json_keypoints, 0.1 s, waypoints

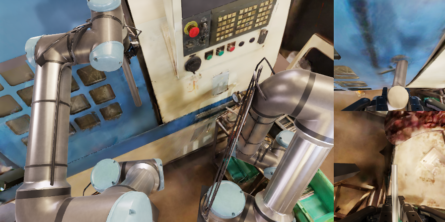R 270 -429 170, 0 0 -100, 80 -60 0, 13. L 361 200 728, 25 17 -95, 57 -82 0, 29. Camera -168 -132 1307, 50 19 -84, 21 -97 -10
{"right": {"points": [270.7, -428.6, 289.9, 257.1, -419.2, 169.9, 283.3, -439.1, 169.9]}, "left": {"points": [331.8, 179.6, 843.0, 375.2, 179.4, 728.5, 347.3, 220.1, 728.4]}}

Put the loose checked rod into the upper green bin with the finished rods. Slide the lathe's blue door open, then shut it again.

{"right": {"points": [265.5, -447.3, 325.0, 256.3, -443.2, 205.0, 274.0, -452.6, 205.0]}, "left": {"points": [331.8, 179.8, 842.6, 367.3, 191.2, 728.1, 355.8, 208.1, 728.0]}}
